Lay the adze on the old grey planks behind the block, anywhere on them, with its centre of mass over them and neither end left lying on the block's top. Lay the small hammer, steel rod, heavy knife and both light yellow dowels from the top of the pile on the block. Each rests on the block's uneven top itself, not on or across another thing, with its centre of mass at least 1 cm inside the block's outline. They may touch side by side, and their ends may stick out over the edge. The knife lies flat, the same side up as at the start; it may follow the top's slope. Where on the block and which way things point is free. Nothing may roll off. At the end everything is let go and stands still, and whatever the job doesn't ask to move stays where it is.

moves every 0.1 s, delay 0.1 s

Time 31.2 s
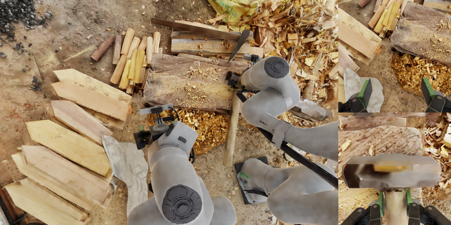C582 R595720300510599503598491482037e630589208 L503665257489590543597500525088e556615119

R503506498500499499521
R503506498500499499521
R503506498500499499521
R503507496499499499516
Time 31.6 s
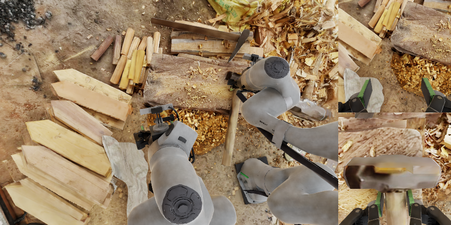C582 R595720301510599505598491482049e630589208 L503665257489590543597500525088e556615119

R505511491497499499500
R505512490497500499500
R505511491497499499500
R503509494
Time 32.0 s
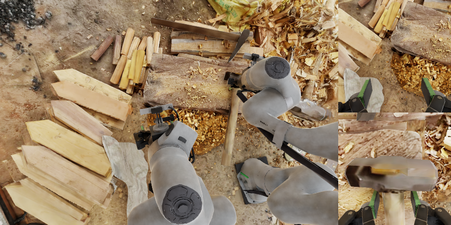C582 R595720300510599505598491482058e630589208 L503665257489590543597500525088e556615119

R501506497
R500503500
R499502502
R499501502
